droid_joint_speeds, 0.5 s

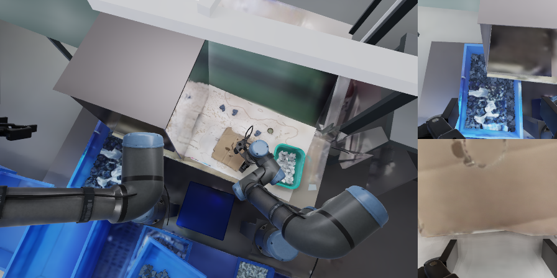R joints -44 -98 -139 -33 90 -16, 350 -128 1, -1 0 -100, 88 -47 -1, 88. L joints 17 -75 -63 -141 63 109, 170 612 606, 47 1 -88, -1 -100 -2, 87. Camera 67 20 1260, 28 7 -96, 24 -97 0

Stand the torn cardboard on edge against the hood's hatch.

[0.08, -0.24, 0.36, -0.12, 0.00, -0.12, 0.00, 0.00, 0.00, 0.00, 0.00, 0.00, 0.00, 0.00]
